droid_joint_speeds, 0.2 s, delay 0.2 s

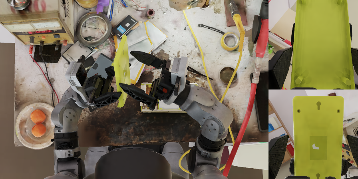R joints -26 -6 -14 -37 63 64 24, 256 13 287, 38 89 25, 87 -24 -44, 82. L joints -17 6 9 -4 -57 38 -73, 245 33 248, 17 -71 69, -87 22 44, 77. Camera 101 3 977, 16 0 -99, 1 -100 0

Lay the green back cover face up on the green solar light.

[0.01, 0.00, 0.01, -0.02, -0.01, -0.01, -0.01, 0.24, 0.00, 0.00, 0.01, 0.00, 0.00, 0.00, 0.00, 0.23]
